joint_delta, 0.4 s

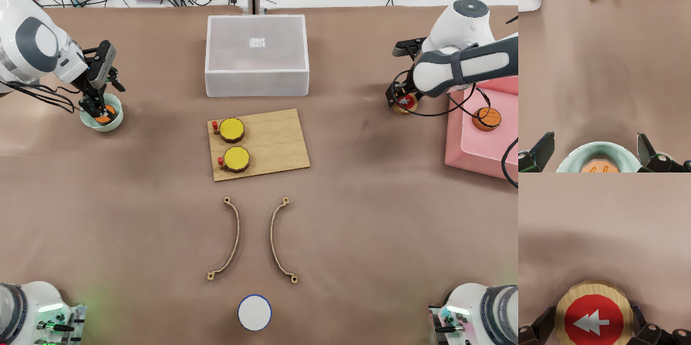R joints -8 34 14 -114 -16 148 6, 600 -453 11, 1 1 -100, 23 -97 -1, 79. L joints -4 21 -6 -123 -27 141 109, 540 389 83, -5 -32 -94, -99 13 1, 84. Camera 19 -15 867, 37 1 -93, 0 -100 0

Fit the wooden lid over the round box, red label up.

R481368515449561434512499 L369493476518562537286499
